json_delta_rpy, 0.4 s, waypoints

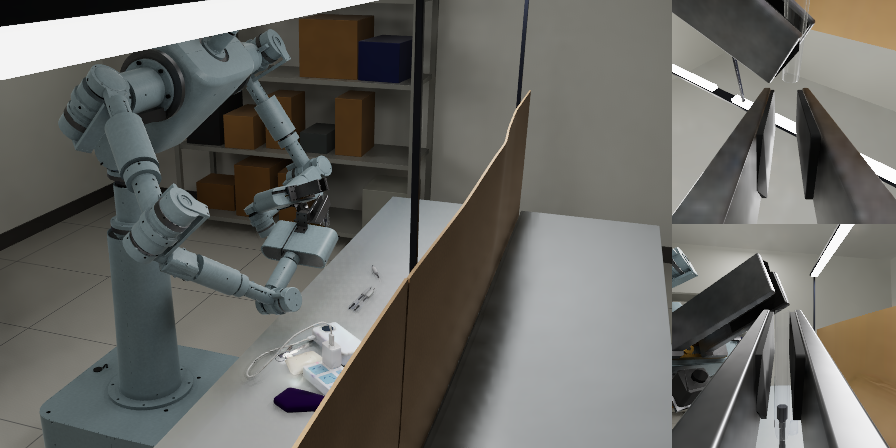R 388 -84 298, 9 88 46, 99 -10 1, 9. L 374 -65 334, 80 -43 41, 49 87 -5, 13. Camera 1001 -1676 867, -32 88 -34, 94 34 0

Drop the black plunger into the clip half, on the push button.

{"right": {"position": {"x": 0.2, "y": 0.0, "z": 0.1}, "rotation": {"roll": 0.0, "pitch": 0.1, "yaw": 0.1}, "grip": 0.04}, "left": {"position": {"x": -6.7, "y": 1.5, "z": 17.7}, "rotation": {"roll": -0.2, "pitch": -0.1, "yaw": -0.5}, "grip": 0.30}}
